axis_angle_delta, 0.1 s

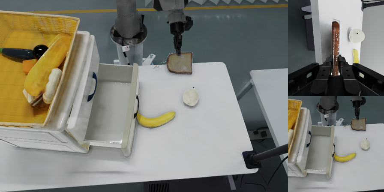R 185 313 63, 86 16 -49, 48 6 87, 10. Camera 909 195 865, -47 -5 -88, -11 99 1

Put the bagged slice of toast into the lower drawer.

position: 2.1 -1.3 8.4; rotation: -0.25 0.00 -0.97 5.8; gripper: 0.0
